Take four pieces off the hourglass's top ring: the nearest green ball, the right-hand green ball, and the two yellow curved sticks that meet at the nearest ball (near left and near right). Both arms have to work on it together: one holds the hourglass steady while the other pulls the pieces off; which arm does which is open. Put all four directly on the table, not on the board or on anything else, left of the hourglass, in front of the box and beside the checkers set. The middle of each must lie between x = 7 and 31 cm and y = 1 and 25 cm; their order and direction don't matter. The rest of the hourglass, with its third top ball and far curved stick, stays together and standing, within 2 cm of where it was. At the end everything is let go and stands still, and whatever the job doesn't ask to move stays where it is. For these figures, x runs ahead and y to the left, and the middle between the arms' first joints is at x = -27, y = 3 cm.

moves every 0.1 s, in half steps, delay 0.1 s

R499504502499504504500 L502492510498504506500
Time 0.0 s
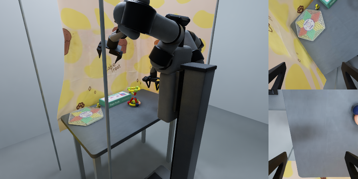C520 R536597528501600498433502574090e613509526 L459527458464583543593536509089e501483363

R495508496498506509500 L504484520497510510500
R494518500497512516500 L507470535492518519500
R491524495495518522500 L509462542489524525500
R491530498494522526500e515498492 L517458554485528527500
R491534495494522529500e513492490 L519456558482528524500
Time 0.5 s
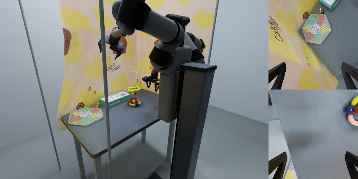C520 R534601529484599497444494583090e616511525 L460519466457579543586551494089e498479368

R491528508497524529500 L516454564479528522500e483456559
R488526511497524529500 L512456560477526520500e495454559
R489532504494524529500 L513448561478526523500
R490534502494524529500 L516448564476528522500
R488532505494524529500 L510460559471524515500
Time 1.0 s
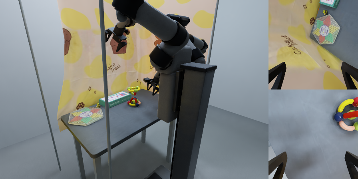C520 R531607532459591501466484593090e620512523 L463508481452579539570561464089e494469382

R486530507494526529500 L511464562468522512500
R486530507494526529500e496520502 L512470566468524510500
R485530505494524529500e495526503 L515480563465524504500
R481524507495522530460 L513488561466522500500
R471516507496524533460 L512494563467522498500
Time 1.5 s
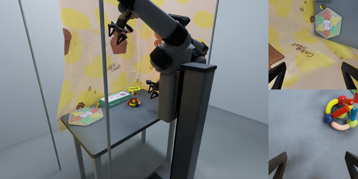C520 R529614537438578510492481598075e621518523 L464499496453585526557551436089e494462399

R477522499492524530470 L515512563465522494500
R483526501494524529490 L513526561465522489500
R479522503494524532500 L518544562466524484500
R477522502492524530500 L519554564470524483500e492506583
R477522502492524530500 L524576565474524481460e488514582
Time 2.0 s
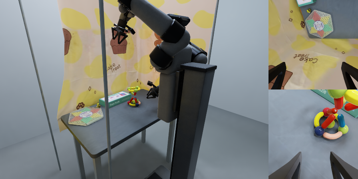C520 R525619539424562522516485598043e620529523 L467503510463592511547528416089e492460416

R476520503494526532500 L529592564477524478460
R478522505494526532500 L532608558481526476467
R476522503492524530500 L530608554485524477487
R480526499492524530500 L530606552493524481500
R483532489490524531500 L530608552499524483500e476542553
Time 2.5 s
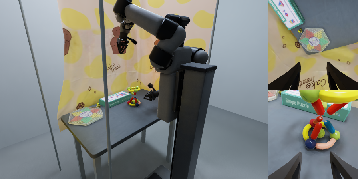C520 R520623547417539541542495591043e620549517 L473528526483598501530506405042e486468435

R480530483488524532500 L528610547500524484500e478542547
R477524496492524530500 L527612542500522487500
R478516507495524527500 L530614539502520488500
R478512505495520525500e482572435 L529616537503522490500
R485506503497514519500e491558440 L529614537506522490500
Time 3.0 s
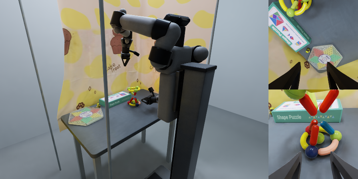C520 R516628548420522556559511580043e619568505 L480554537493600507511507401042e480480446

R489508488497506513500 L528614535506520492500
R492506485496502507500 L531616532508520494500
R494500492 L534614534508522494500
R494494495e506520463 L534610531510520495500
R493494496e506524456 L532606530510518495500
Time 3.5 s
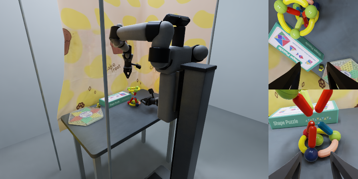C520 R516630549421518559561514578043e618575497 L485581547499599515495515401042e477495455

R493502486 L527582521507516495500
R495504488 L522560514505512497500
R500496503e503514471 L512530508503506500500
R500496506e503514471 L507512504
L504504501
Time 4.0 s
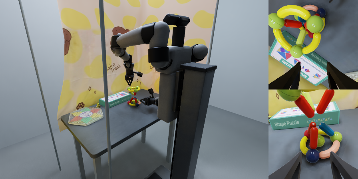C520 R515629548421518559561516578043e619577492 L489593550502598519488519403042e476504460

hold
hold
hold
hold
hold
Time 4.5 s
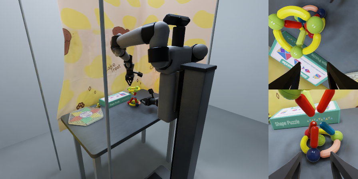C520 R515630547421518558561516578043e618579490 L489594550502598519487519403042e477505460

hold
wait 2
R488506505500504500500 L500506506499510502500
R476512513500510500500 L501512508496518502500
R461520524500516500500e440546457 L503526508492532503500
R450516537502522501500e421552451 L506534508490544505500
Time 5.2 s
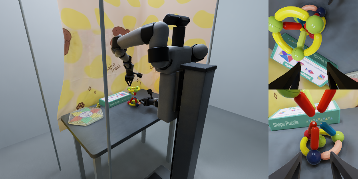C520 R511632549424519562564515575043e613582488 L488597551502599516473516405042e479508463

R450512534499516504500 L506538508489550507500
R457514526497506500500 L509542505489552507500
R468504528e453518484 L510538503490542505500
R472498524e458518475 L513534503493532502500
R482502511 L512530505497516500500
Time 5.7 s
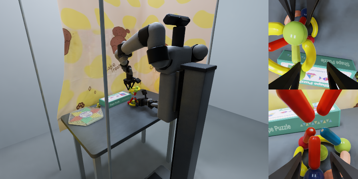C520 R502634557428517568570515570043e600589482 L488607552501600507437506423042e485516470

R487506500 L510532506
R497508500498500499460 L506522505
R497502500500500500460e485508471 L505510504
R498502499500500500472e486508473 L505500504
R500504497499502502484 L505498504
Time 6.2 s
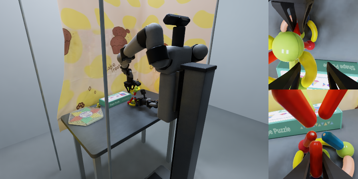C520 R500635557428518568570516570017e596591478 L489612552501600507436506424042e488520473

R501502498500500500484 L502496504
R501500498500500500484 L502496504
L502496504
L503498503
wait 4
L502500504500500500460
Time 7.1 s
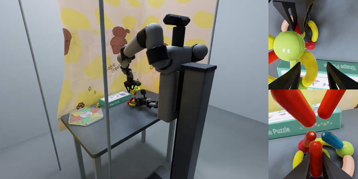C520 R500635557428518567570516570017e595591477 L489612552501600507436506424042e488520473

L505500507500500500460
L505500504500500500473
L501500498499500502484
L501500498499500502484
L501500498499500502484
L498494499
L495490496
L489478488
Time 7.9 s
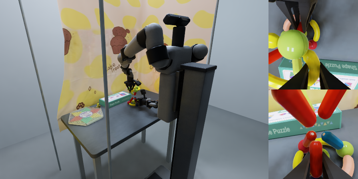C520 R500635557428518567570516570017e595591477 L490611553502600507436507424016e487518472

L480464483500496500490
L466462460499478502490
L452472433496460505490
L444490402493448505490
L439498393495442503490
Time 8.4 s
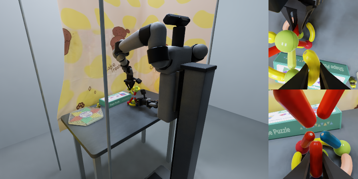C520 R500635557428518567570516570017e595591477 L487605542501600507454507411016e478511463

L445514398496442502490
L450530410497440503490
L468554433496442502490
L480568449496442499490
L490592465496442499490
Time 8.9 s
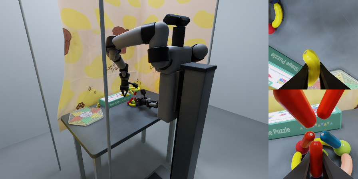C520 R500635557428518567570516570017e595591477 L476614523496600504506504400016e471510452

L501606474494444498490
L504612483494446498490
L511606491497448497490
L508584494497460497490
L508564491497474497490
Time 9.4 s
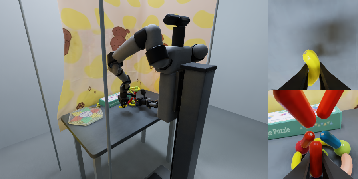C520 R500635557428518567570516570017e595591477 L475640518497600498549500413016e472528455

L504544495498488499490
L500536500
L500524500
L503512503
L500504506
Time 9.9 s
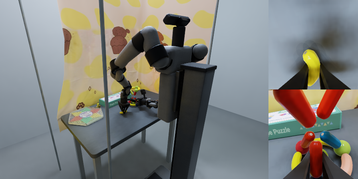C520 R500635557428518567570516570017e595591477 L476647517497600497554499416016e474536457

L496500505
L497500503
hold
L497500503
hold
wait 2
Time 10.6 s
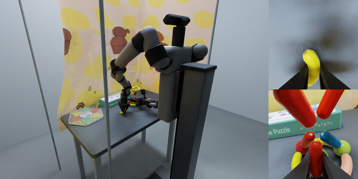C520 R500635557428518567570516570017e595591477 L476647518497600497554499416016e475537457

hold
L500500500500500500525
L500500500500500500525
L500500500500500500521
hold
L500476500
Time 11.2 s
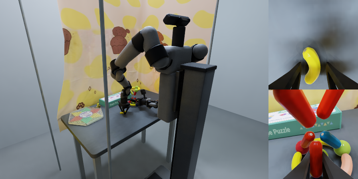C520 R500635557428518567570516570017e595591477 L476647518497600498554499416040e474535457

L500454503
L504412511503490490500
L500388513506480481500
L493372518506474474500
L497368519506474471500
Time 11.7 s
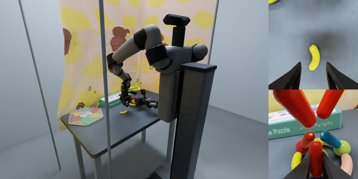C520 R500635557428518567570516570017e595591477 L480626524510599505561497421040e469525453

L510370525506472468500
L518374531509470465500
L538394551506466468500
L553416564503464471500
L578458585501464477500
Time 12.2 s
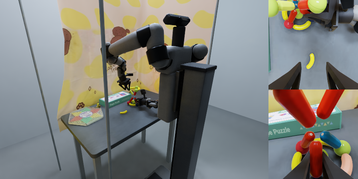C520 R500635557428518567570516570017e595591477 L485596537533592520579485441040e467518451

L598496594498468480500
L605530587496468480500
L604542581496470480500
L577552552497478485500
L557560525496486489500
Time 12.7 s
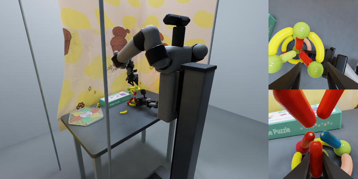C520 R500635557428518567570516570017e595591477 L506601559538587531590474464040e478529466

L536550513498492493500
L518540510
L510520506
L515508505
L510502501
